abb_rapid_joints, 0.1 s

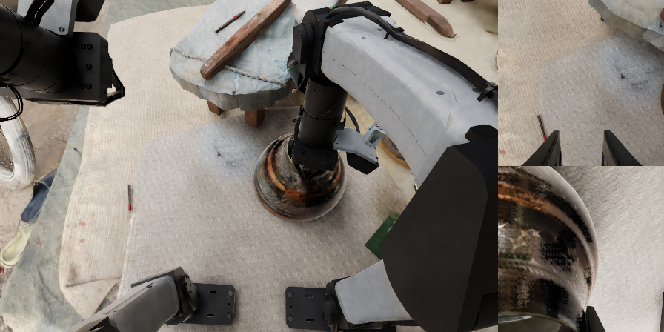R joints 14 97 80 -90 -5 111, 225 -82 158, -30 1 -95, -94 14 30, 6. L joints 20 77 101 -87 10 19, 264 214 335, 48 0 -87, -3 -100 -1, 28. Camera 36 6 579, 44 4 -90, 4 -100 -3
T_ROB_R: MoveAbsJ [14.0,97.4,80.5,-90.2,-4.6,111.2], vmax, fine, tool0;
T_ROB_R: g_MoveTo 6.5;
T_ROB_L: MoveAbsJ [20.3,77.2,101.2,-86.6,9.7,19.1], vmax, fine, tool0;
T_ROB_L: g_MoveTo 27.6;

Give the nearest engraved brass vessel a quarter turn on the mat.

T_ROB_R: MoveAbsJ [14.1,97.7,80.8,-90.5,-4.2,110.9], vmax, fine, tool0;
T_ROB_R: g_MoveTo 37.8;
